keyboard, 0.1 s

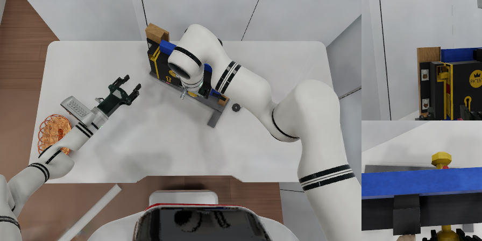R 48 685 278, 9 98 18, 90 0 -43, 34. L -159 704 312, 61 12 78, 79 -2 -62, 46. Camera 872, 1 97 25, 100 -1 0

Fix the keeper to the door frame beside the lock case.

R> w3 e1 x34
